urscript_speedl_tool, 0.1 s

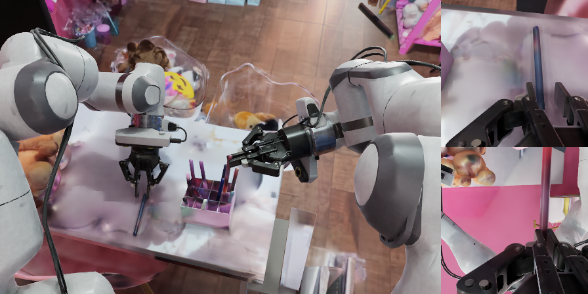R 28 694 509, -95 9 -28, 28 -4 -96, 9. L -212 939 578, -8 71 -70, -99 0 11, 28. Camera 969, 0 79 62, 100 0 0

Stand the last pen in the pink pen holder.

speedl(in_tool([0.000, 0.000, 0.000, 0.00, 0.00, 0.00]), a=5) # right
rq_move(254) # right
speedl(in_tool([0.000, 0.000, 0.000, 0.00, 0.00, 0.00]), a=5) # left
rq_move(176) # left
